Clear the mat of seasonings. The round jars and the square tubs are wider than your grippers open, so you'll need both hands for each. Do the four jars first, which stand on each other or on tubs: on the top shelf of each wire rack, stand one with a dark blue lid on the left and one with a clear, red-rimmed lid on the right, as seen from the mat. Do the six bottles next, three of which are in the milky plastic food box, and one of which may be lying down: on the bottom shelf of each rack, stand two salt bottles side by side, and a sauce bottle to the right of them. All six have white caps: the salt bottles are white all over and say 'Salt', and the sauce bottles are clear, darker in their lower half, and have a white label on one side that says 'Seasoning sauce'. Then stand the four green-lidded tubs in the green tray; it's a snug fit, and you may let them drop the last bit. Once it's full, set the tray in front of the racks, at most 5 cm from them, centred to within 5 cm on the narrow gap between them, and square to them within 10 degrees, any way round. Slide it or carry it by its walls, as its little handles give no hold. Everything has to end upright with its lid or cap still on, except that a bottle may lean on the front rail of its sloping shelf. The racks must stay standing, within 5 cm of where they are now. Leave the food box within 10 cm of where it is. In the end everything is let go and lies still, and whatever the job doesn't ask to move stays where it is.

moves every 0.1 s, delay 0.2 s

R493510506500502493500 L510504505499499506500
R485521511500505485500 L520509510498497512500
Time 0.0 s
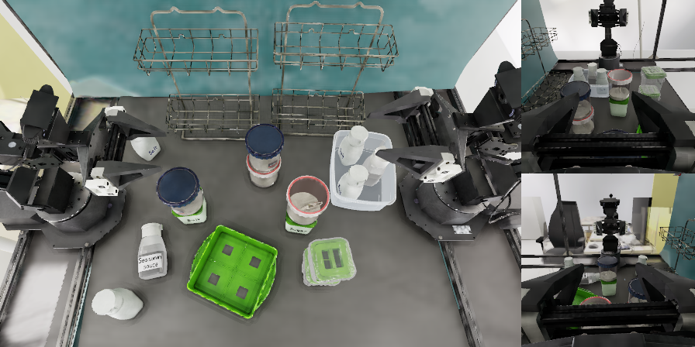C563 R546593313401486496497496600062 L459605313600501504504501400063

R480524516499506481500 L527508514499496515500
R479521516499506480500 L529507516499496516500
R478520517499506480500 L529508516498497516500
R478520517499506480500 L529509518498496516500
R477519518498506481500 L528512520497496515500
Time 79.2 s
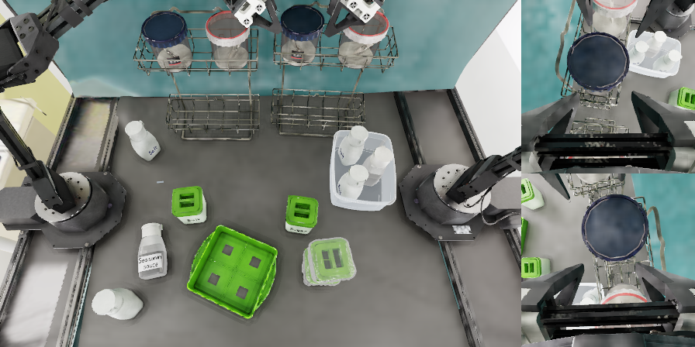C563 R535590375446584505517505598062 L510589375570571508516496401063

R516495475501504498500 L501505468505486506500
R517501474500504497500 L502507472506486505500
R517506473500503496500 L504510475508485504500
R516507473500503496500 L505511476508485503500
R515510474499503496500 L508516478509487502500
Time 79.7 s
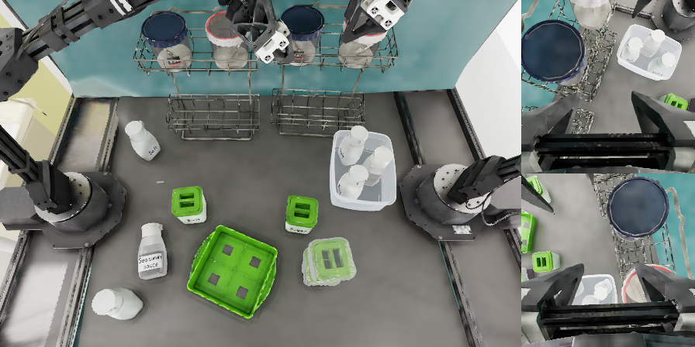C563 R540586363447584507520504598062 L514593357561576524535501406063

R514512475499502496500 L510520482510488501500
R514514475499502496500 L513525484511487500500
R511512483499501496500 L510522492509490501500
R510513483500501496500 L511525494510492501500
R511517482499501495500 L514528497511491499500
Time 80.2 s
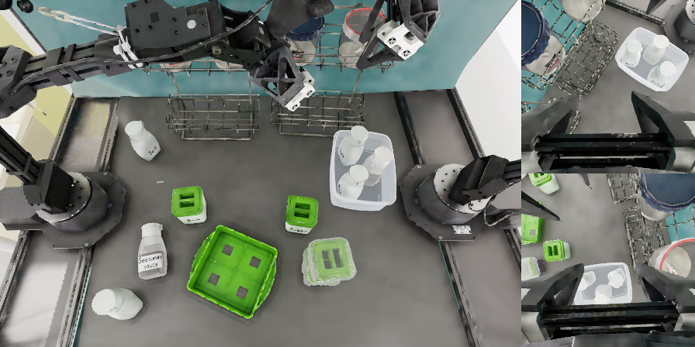C563 R545589351449586507521505598062 L519599344557572540549509413063

R511518477499500494500 L518534495512490499500
R509516484500500495500 L514526496510493499500
R510517483500500495500 L514526494511494498500
R512520481500500494500 L515528497513493494500
R512522477500499494500 L518531494514494493500
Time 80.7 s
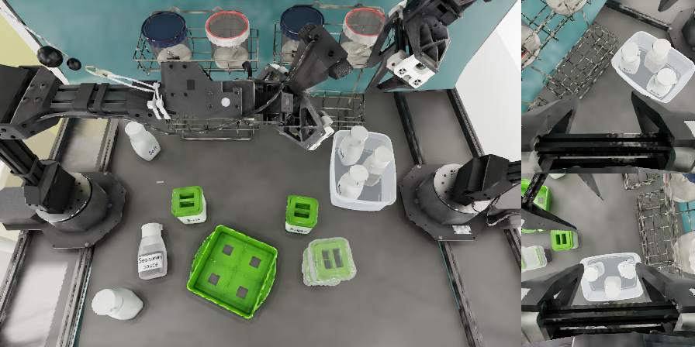C563 R549595340452588505520506598062 L527610337555564554559516421063

R512523475500498494500 L519531491514497491500
R514524475501497494500 L520530492514498490500
R513522478502497494500 L517527495514499490500
R514521477502497495500 L518526494513502489500
R515521475503496496500 L520525492511504486500
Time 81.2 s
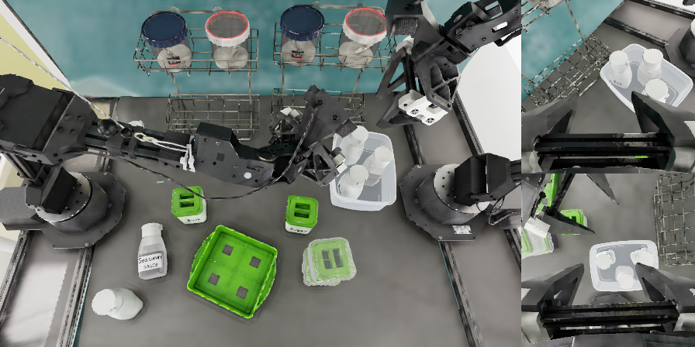C563 R554602327457590502514505599062 L536624330561546565566516427063

R512518482503497496500 L515521494509504489500
R512516483503496497500 L515519494508506489500
R512515486503497498500 L514517495506507489500
R512515486503497498500 L513517496506507490500
R508512492503498498500 L509510499505505493500
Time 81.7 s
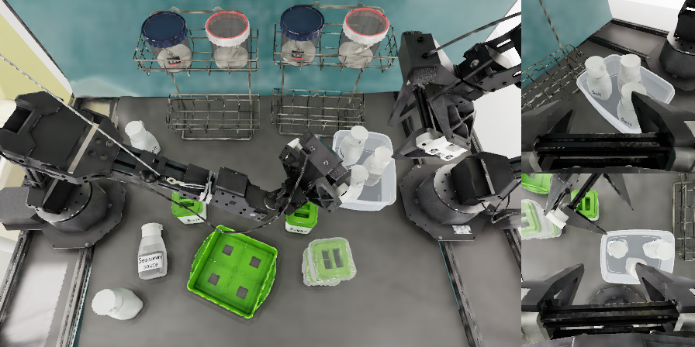C563 R560608316457590499507504600062 L543634323573528562562508422063

R506511496503499498500 L507508501504504495500
R505510498503500498500 L507507501503504495500
R505509498503499498500 L506508502503504495500
R504508499503499498500 L505506503503503496500
R503507500502500498500 L504505505503503497500
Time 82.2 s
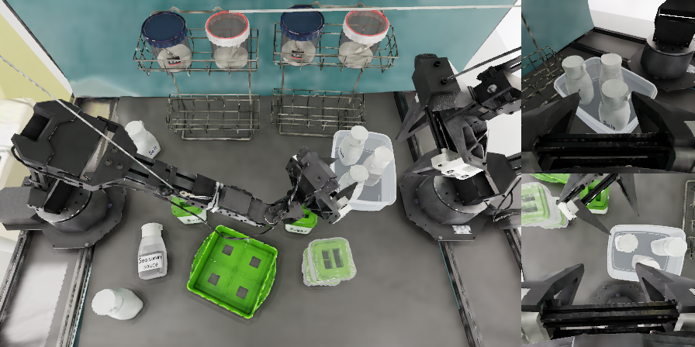C563 R563610311456590498501503600062 L547639319581521554555502417063

R503508500502501498500 L504505506503502497500
R503508500503501498500 L504506507503502497500
R503508500503500498500 L504504507502502496500
R501508502503500498500 L502503509502500497500
R499506505503501498500 L500500511503499498500
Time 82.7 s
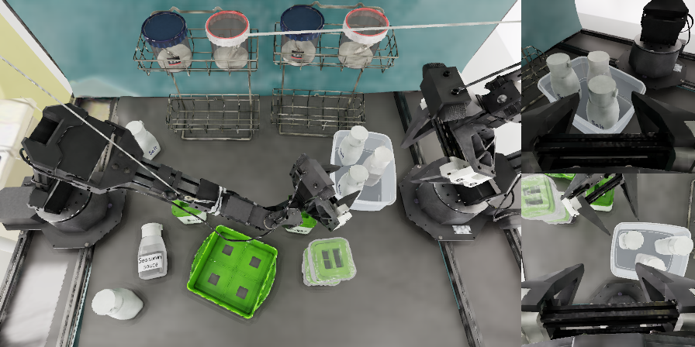C563 R565611308456590497498503600062 L550642316585519548550498413063

R499506506503502498500 L499499512504498499500
R499506506503502497500 L499498513504498499500
R499506506502502497500 L499499513504498499500
R498505506503503497500 L499498513503498499500
R499505505502502498500 L499498512502498499500
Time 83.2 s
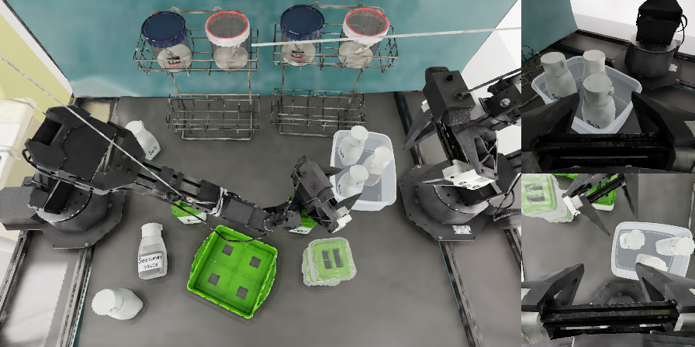C563 R565612308455589497498502600062 L550642316586517548549498413063

R499503504 L499500509
R500502502 L500499504
hold
hold
hold
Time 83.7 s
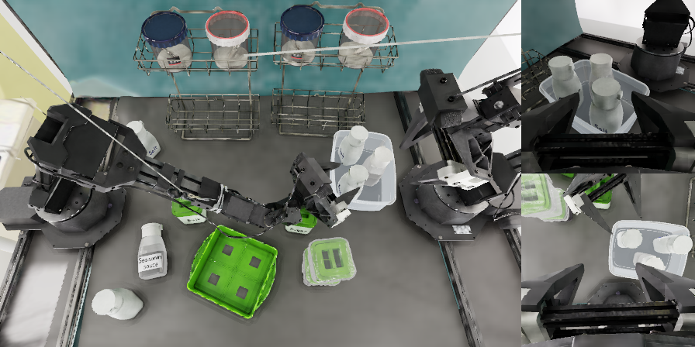C563 R565613309457590499499500600062 L549642319585516550550499414063

hold
L504509502500500501500
L508522505
L513523509
L515518510
L517509510
L518504509
L518501509500500499495
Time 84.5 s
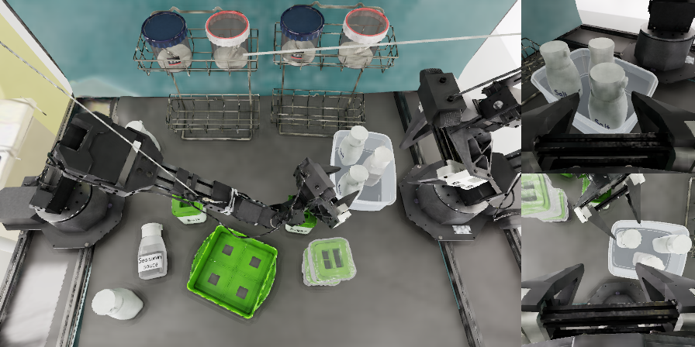C563 R565613309457590499500500600062 L553652321585518550550501414063

L517499509500500499495
L510498506499499499466
L505497504499499499468
L503496503500499499481
L502497501500500499481
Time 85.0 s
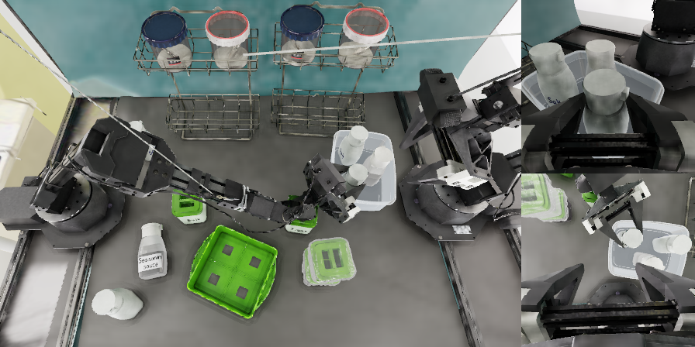C563 R565613309457590499499500600062 L558653324585517550551500414046

L502498501500500499481
L502477501
L502459500499500497490
L501446500499500497490
L501436500499500496490
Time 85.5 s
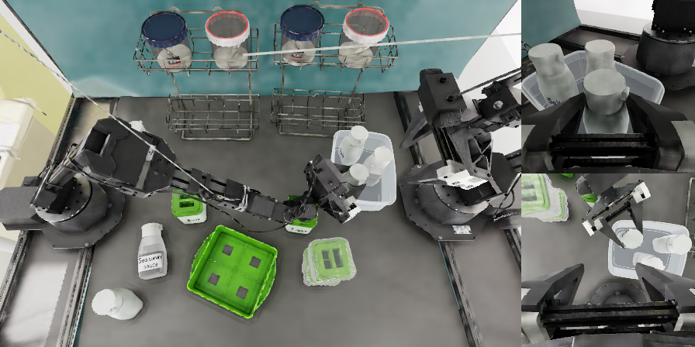C563 R565613309457590499499500600062 L559653324585519550551501414046

L501433499499500496490
L501435499499500496490
L501449499499500495490
L500465499499501495490
L500473498500501496490
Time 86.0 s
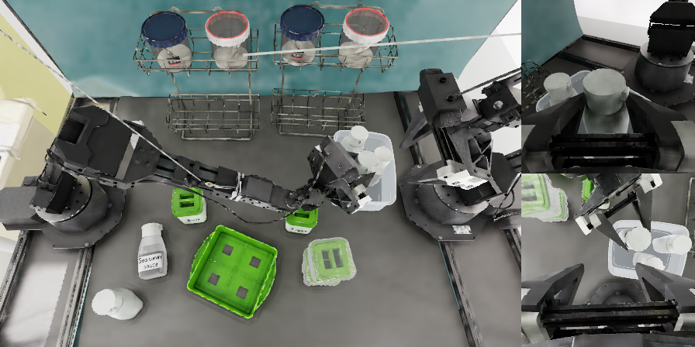C563 R565613309457590499499500600062 L559638325584520550551502414046

L500476498500501496490
L500476499500500496490
L500476500500500496490
L500481499
L500487499
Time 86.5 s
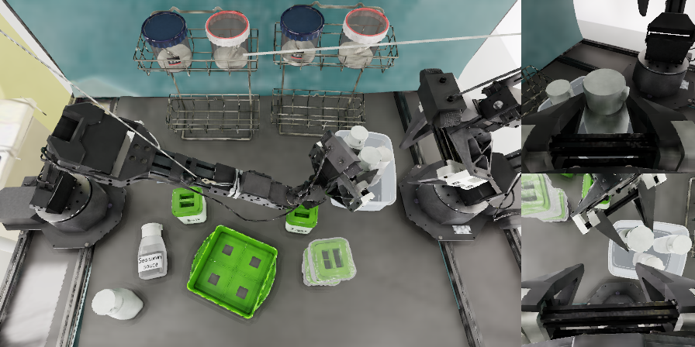C563 R565613309457590499499500600062 L559634324585519550551500414046

L500493499
L500497499
hold
hold
hold
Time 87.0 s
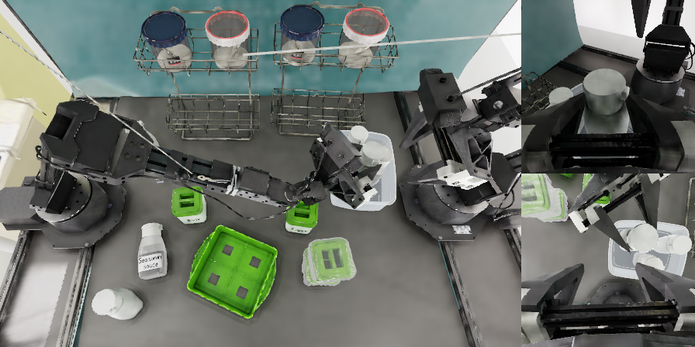C563 R565613309457590499499500600062 L559630324585517550551499414046

L493489512500493499490
L485479525500486498490
L480477535500482498490
L479484539499481498490
L484493532499485499490
L485505532500485501490
L486516533500484502490
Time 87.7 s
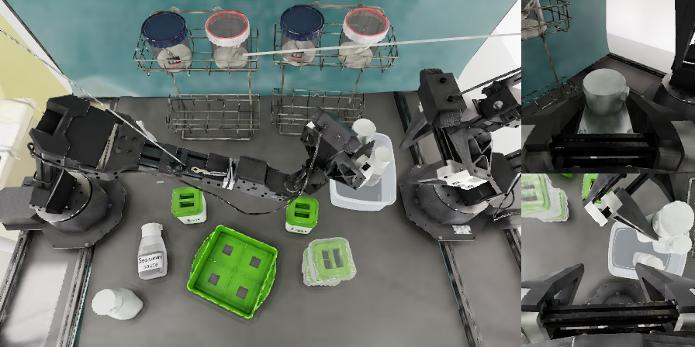C563 R565613309457590499499500600062 L553622335574514566567499426046

L488519529500486503490
L488524530501483503490
L487524532501480503490
L486523530501478503490
L486523529501478503490
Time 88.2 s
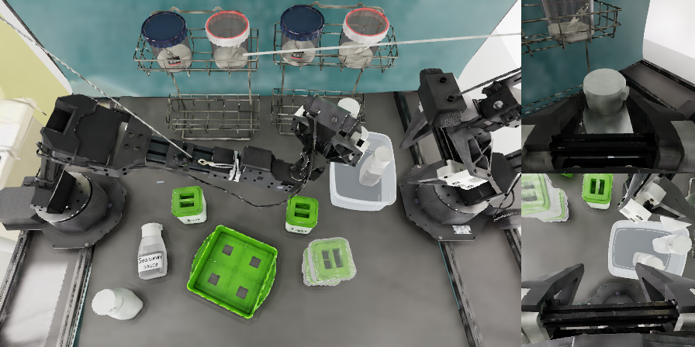C563 R565613309457590499499500600062 L546622348556513582583498444046

L487522534501478502490
L488523539501479502490
L493521544500485503490
L497519546500491503490
L500517535500496502490
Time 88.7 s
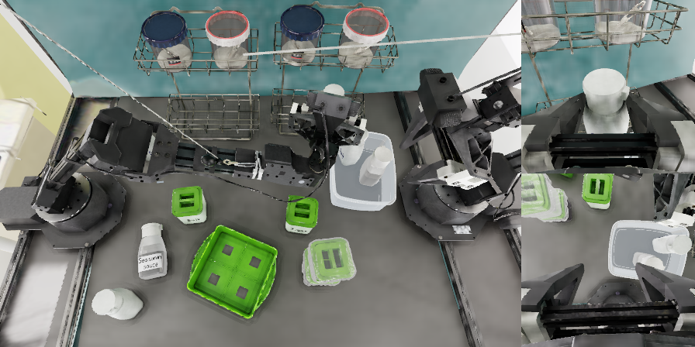C563 R565613309457590499499500600062 L541625361528511595596499472046

L503517532
L505517533501500503490
L505515523501501503490
L503521520501501503490
L504527516501501503490
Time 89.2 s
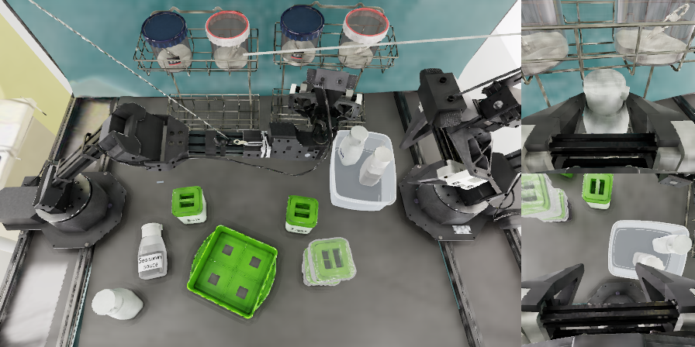C563 R565613309457590499499500600062 L540626377522512597598498478046

L504534508501501503490
L503535502
L502532497501501503490
L502529496500501504490
L501528496500501504490
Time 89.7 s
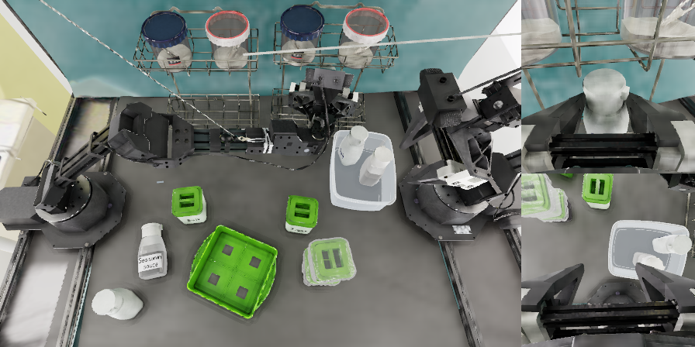C563 R565613309457590499499500600062 L540632381522511597598498478046

L501527495500501503490
L501528494500501503490
L501526494500501504490
L502526494501501504490
L502527494501501503490
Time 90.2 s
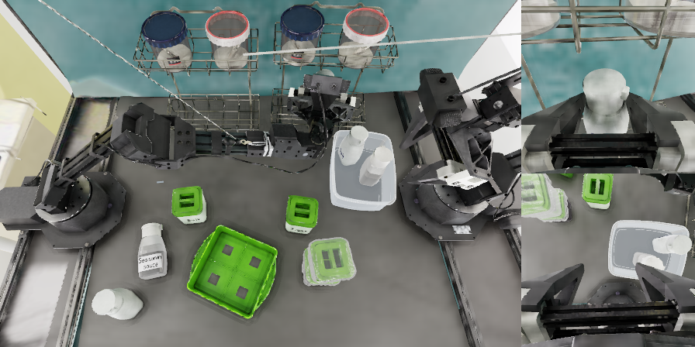C563 R565613309457590499499500600062 L540635381521511597598498479046

L502526493500501503490
L502522494500502504490
L502520494500502504490
L503519494500502504490
L503518494500501503490
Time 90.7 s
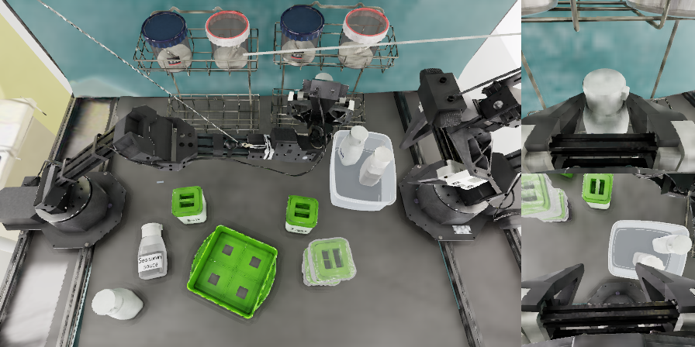C563 R565613309457590499499500600062 L540638381521511597598498479046

L502517495500501503490
L502514495
L501508497
L500505499
L500502500
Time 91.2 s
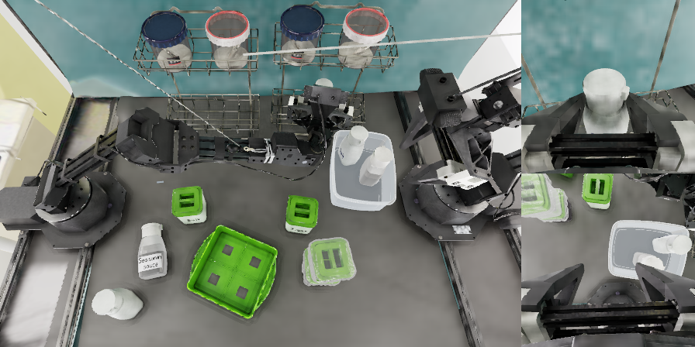C563 R565613309457590499499500600062 L541641380522511597598500478046

hold
hold
hold
hold
L499505499500500502514
L499510498501500503514
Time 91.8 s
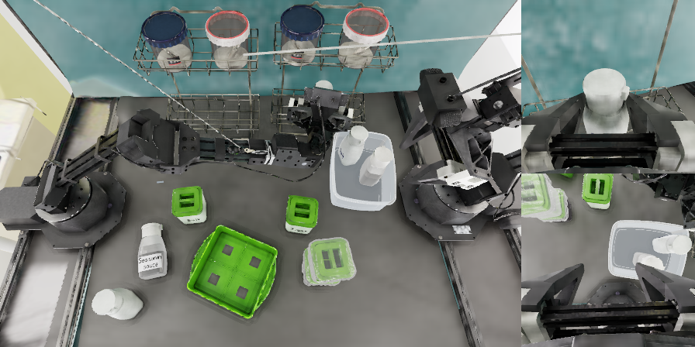C563 R565613309457590499499500600062 L541642380522512597598501478046

L499506498501500502511
L499503499
L497491493499500499500
L495479486498500498500
L494469478498500497500
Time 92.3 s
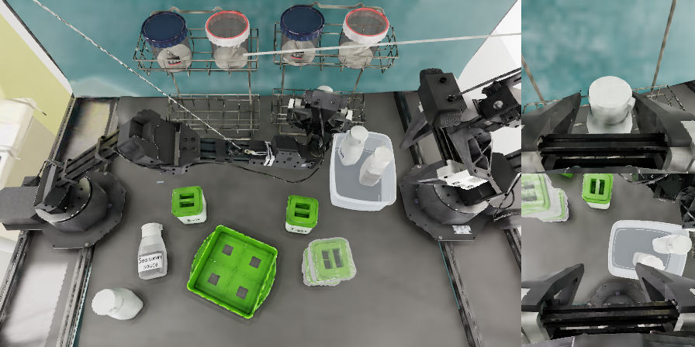C563 R565613309457590499499500600062 L540643379522511597597503478059

L493463474499500497500
L495469473499506499500
L497473476499512500500
L501482484499517500500
L503489490498520500500
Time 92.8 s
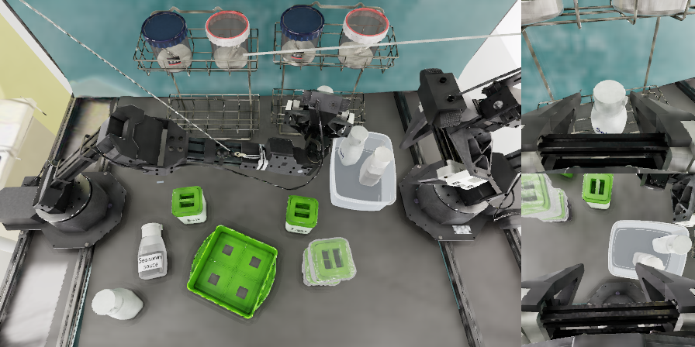C563 R565613309457590499499500600062 L539634370526511596596502473059

L508499486498522500500
L512502481498523500500
L515510478498521500500
L516513477498518500500
L513511480499514500500
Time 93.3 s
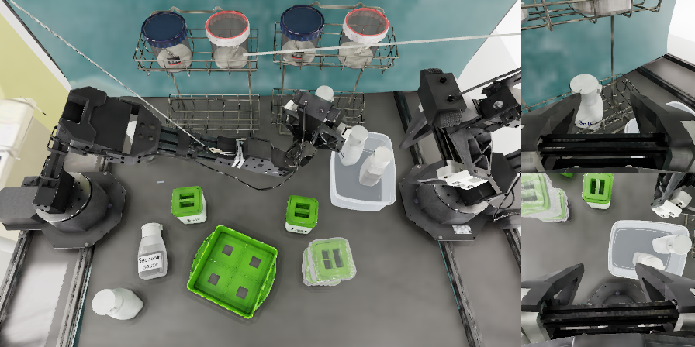C563 R565613309457590499499500600062 L543634361556514582582502443059

L513509482499514500500
L512507484499514500500
L511507486499513500500
L506504494499508500500
L504502497499506500505
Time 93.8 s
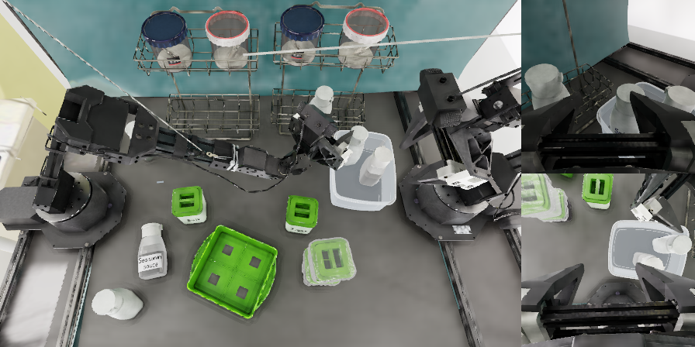C563 R565613309457590499499500600062 L550640351576515564564501423059

L504502499499506500505
L503502501499505500500
L502502503499505500500
L502502503499505500500
L503502503499504500500
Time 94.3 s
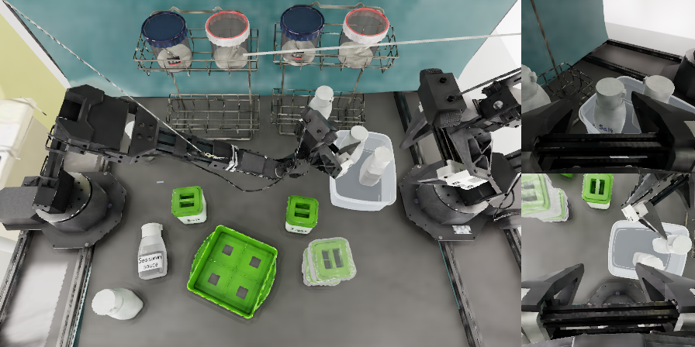C563 R565613309457590499499500600062 L553642346583516554554500416063

L502501504499503499500
L500501505
L498501507
L497501508
L497501509499497500500
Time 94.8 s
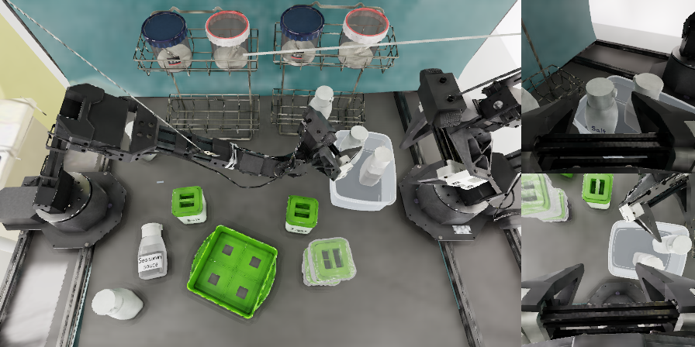C563 R565613309457590499499500600062 L555642344587515548548500412063

L497501509499497500500
L498500509
L499499505
hold
hold
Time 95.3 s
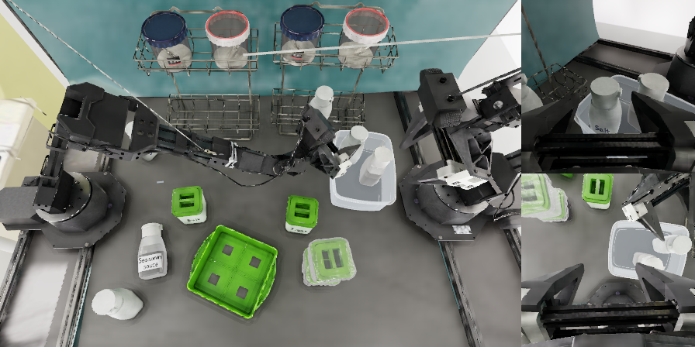C563 R565613309457590499499500600062 L554642347585516550550499414063

hold
hold
L504511502
L508523506500500501500
L512527508
L515522510
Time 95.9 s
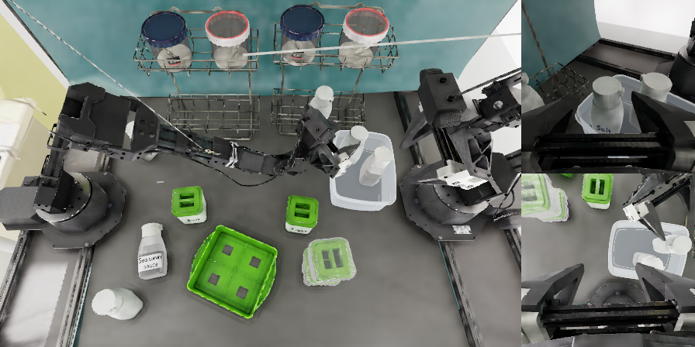C563 R565613309457590499499500600062 L555645347585516550550500414063

L517515509
L518511510
L517507509499500500495
L515505509499500500495
L510502505499500499466
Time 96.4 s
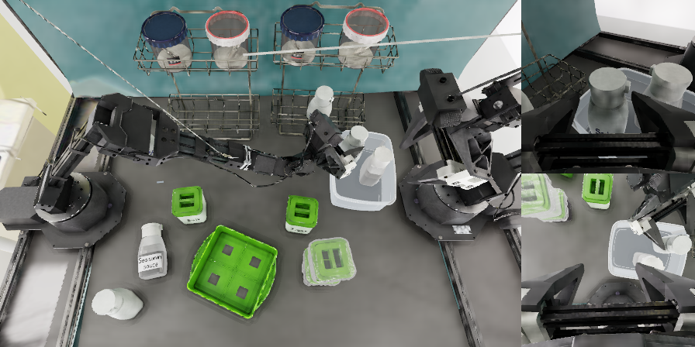C563 R565613309457590499499500600062 L561652352585517550551500414061

L506501502499500499469
L503502500499500500481
L502502500500500500488
L501503500500500500488
L502502500500500500488
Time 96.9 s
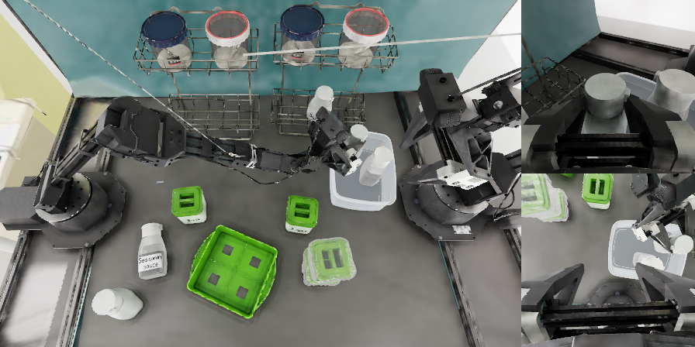C563 R565613309457590499499500600062 L563652353585517550551500414040

L501482499500500499490
L501463499500500498490
L500450498
L500439499500500497490
L501433497500501496490
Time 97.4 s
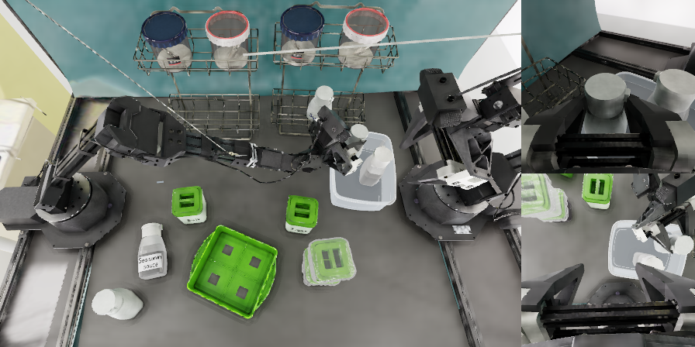C563 R565613309457590499499500600062 L563650353584519550551501414040

L501434498499501496490
L501449497499501496490
L500462499499500495490
L500471498500500495490
L500474498501500496490
